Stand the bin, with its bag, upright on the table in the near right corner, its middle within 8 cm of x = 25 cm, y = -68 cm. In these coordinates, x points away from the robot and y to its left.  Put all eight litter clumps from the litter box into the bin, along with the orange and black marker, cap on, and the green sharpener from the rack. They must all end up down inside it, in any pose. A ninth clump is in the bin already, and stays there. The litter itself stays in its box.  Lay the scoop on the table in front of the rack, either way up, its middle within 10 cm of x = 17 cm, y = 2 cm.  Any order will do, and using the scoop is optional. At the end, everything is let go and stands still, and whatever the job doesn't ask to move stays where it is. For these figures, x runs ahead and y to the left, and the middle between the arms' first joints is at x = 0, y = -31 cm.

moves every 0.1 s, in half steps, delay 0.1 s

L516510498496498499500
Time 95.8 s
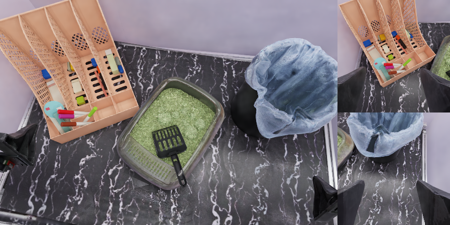C571 R584605255510540591599485495088 L423600279506525597599506492088

L531518493492496499500
L547528491490494497494
L549534491485488496494
L559548487481478495490
L572560483475472496493
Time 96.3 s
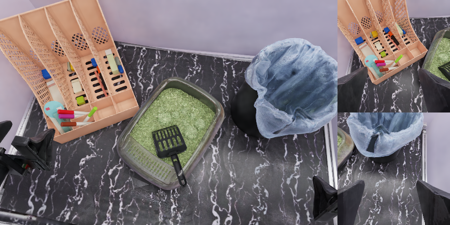C571 R584605255510540591599485495088 L435604277509530595599505489081

L594568476471468494488
L602574477467460495492
L604568477469454492487
L603560475472452490492
L599560472474452490487
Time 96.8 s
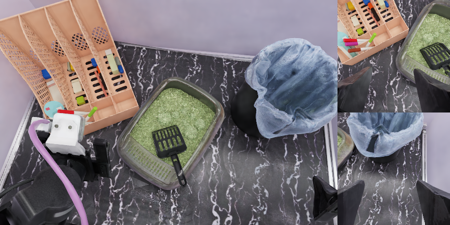C571 R584605255510540591599485495088 L464622272501554584600505496063

L601556469474454490492
L605562469472456490487
L609568468471458492492
L603580471469460492489
L601588473464464491494
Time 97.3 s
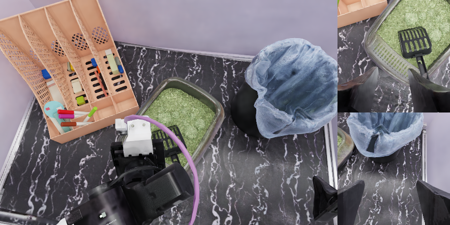C571 R584605255510540591599485495088 L491637268488569571599501515047

L584602478460468492493
L572608483458472490500
L549596487462478491500
L535580489468484490500
L514540496481488493500
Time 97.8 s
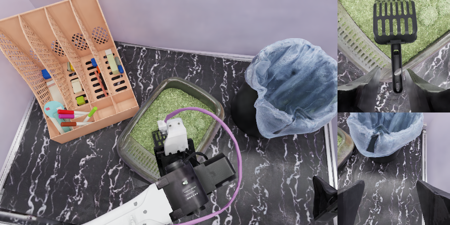C571 R584605255510540591599485495088 L506659266483584551596503528041

L504510499489492494500
L502496500495494497500
L500492502
L500492502
L496492503
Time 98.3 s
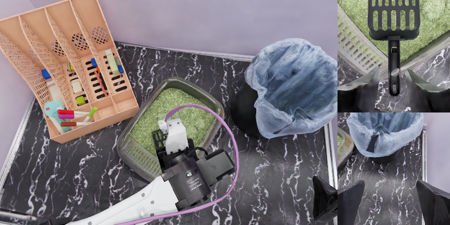C571 R584605255510540591599485495088 L508661266484587547595501531041

L494496501
L494498501
L492500499
L494502499
L496500499
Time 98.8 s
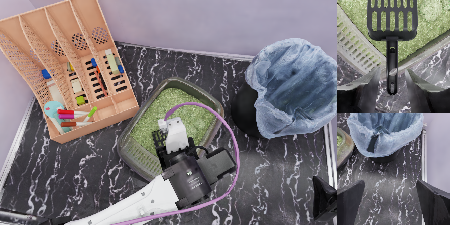C571 R584605255510540591599485495088 L507660266483587547595501532041

hold
hold
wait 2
L501526506
L501552510
L497570519
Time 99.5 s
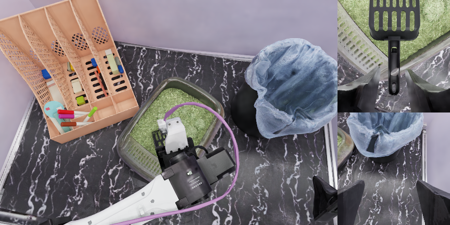C571 R584605255510540591599485495088 L507662266482587546595502532041

L494576527
L500560530
L504548528503504495500
L506532515501506496460
L507522505502506498460
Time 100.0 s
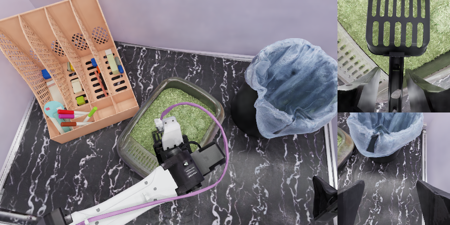C571 R584605255510540591599485495088 L505672271482587546594501535027

L504516499500506500473
L502516498500506500477
L502516498500506500477
L502516498500506500477
L501514496
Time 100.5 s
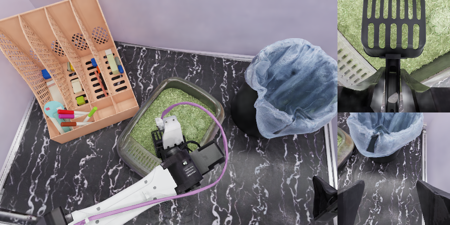C571 R584605255510540591599485495088 L505672271482586547594501533023

L503512495
L503512495
L503512493
L503512493
L503512493
L503512493
L503512493
L503512493
L503512493
L503512493
L503512493
L503512493
L503486493
L503460493
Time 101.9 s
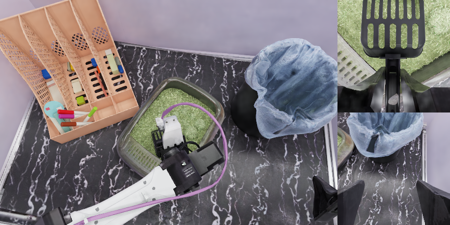C571 R584605255510540591599485495088 L505672271483586548595501532023

L501416494
L501374494
L462352487502496502490
L413356474503494508490
L354404454504488514490
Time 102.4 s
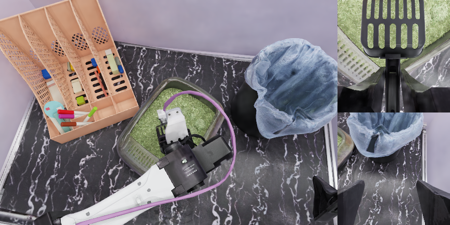C571 R584605255510540591599485495088 L505657270485587547595499532023

L315422450510484513490
L299436454515482508490
L309442467525480502490
L325452479529482502490
L331462480529482502490
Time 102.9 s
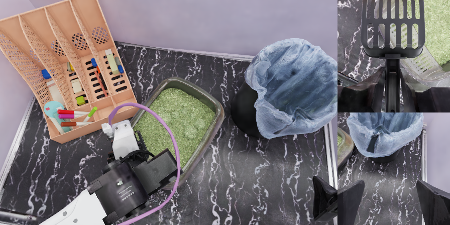C571 R584605255510540591599485495088 L468651258475585546591505541023

L333476480527482504490
L331488480527482506490
L340520481528482510490
L350548483526482512490
L373578488524482513490
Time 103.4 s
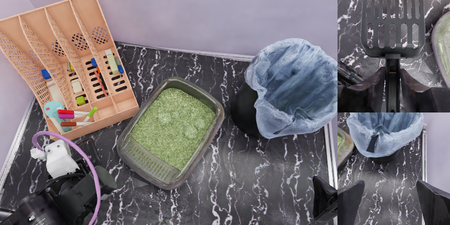C571 R584605255510540591599485495088 L436659250466580549585503553023

L392592495524482511490
L426586509523486509490
L450578517523490507490
L476554530523494505490
L491542534523496503490
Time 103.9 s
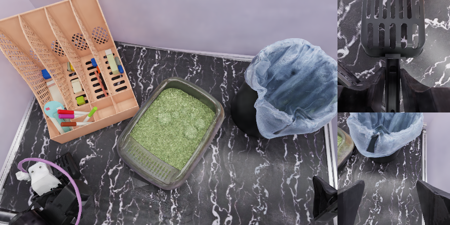C571 R584606255510540591599485495088 L423680245459578548580505560023

L497522535520498501490
L499514533519498503490
L498504525513498504523
L496496517509498505523
L496490513507498503522
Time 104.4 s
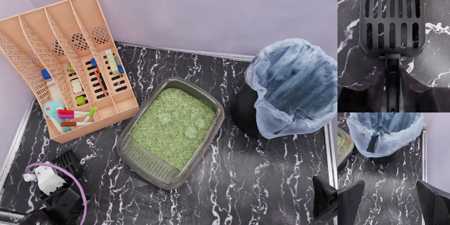C571 R584606255510540591599485495088 L423686248459575552580501560043

L495484511508498503500
L493486509507498505500
L493486507507498505500
L493486507507498505500
L493488507505498503500
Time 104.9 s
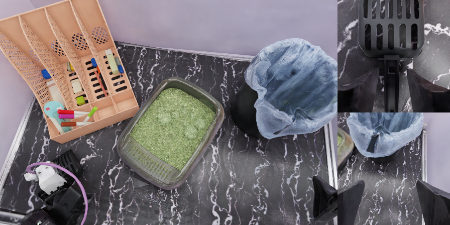C571 R584606255510540591599485495088 L423685249459574553580501561045

L495490507
L499492504
L498494502
L500494502
L500494502
